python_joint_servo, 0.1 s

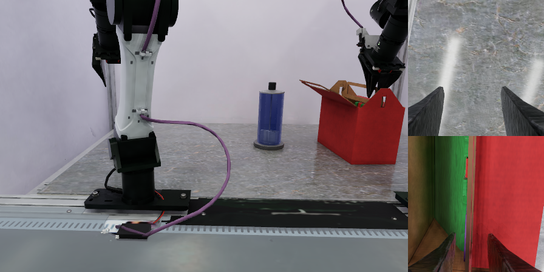R joints 5 79 73 -53 0 1, 314 -276 195, 51 6 -86, 8 -100 -2, 24. L joints 28 67 70 -54 9 11, 259 424 228, 62 17 -77, 25 -97 -1, 44. Camera -551 157 300, 96 4 -26, 4 -100 0
right.servo_j([0.083, 1.380, 1.274, -0.923, -0.007, 0.016])
right.gripper.move(0.024)
left.servo_j([0.496, 1.163, 1.215, -0.940, 0.149, 0.188])
left.gripper.move(0.044)

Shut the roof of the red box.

right.servo_j([0.091, 1.343, 1.344, -1.016, 0.002, 0.014])
right.gripper.move(0.025)
